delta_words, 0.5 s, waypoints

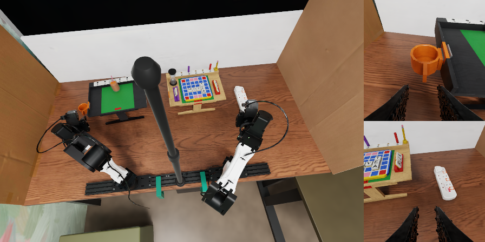R 283 767 470, 1 42 91, 100 0 -1, 19. L -574 856 491, -20 34 92, 98 -1 21, 32. Camera 1011, -2 88 48, 100 2 0

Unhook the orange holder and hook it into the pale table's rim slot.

R right 1 up 5 away 1 tipaway 1 tipright 1 open 1 L right 0 close 1
